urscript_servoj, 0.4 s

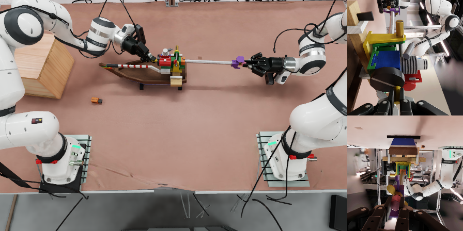R joints -14 27 -3 -141 78 84 12, 390 -356 162, 5 100 4, -100 5 4, 17. L joints 10 54 -33 -99 -55 94 50, 411 96 179, -63 -78 3, 1 3 100, 13. Camera -225 8 1027, 37 -1 -93, -2 -100 0
servoj([-0.2392, 0.4772, -0.0577, -2.4655, 1.3555, 1.4611, 0.2070]) # right
rq_move(205) # right
servoj([0.1677, 0.9372, -0.5772, -1.7268, -0.9551, 1.6405, 0.8777]) # left
rq_move(218) # left

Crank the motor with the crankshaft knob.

servoj([-0.2392, 0.4772, -0.0577, -2.4655, 1.3555, 1.4624, 0.2048]) # right
rq_move(255) # right
servoj([0.1666, 0.9390, -0.5765, -1.7308, -0.9534, 1.6422, 0.8783]) # left
rq_move(255) # left
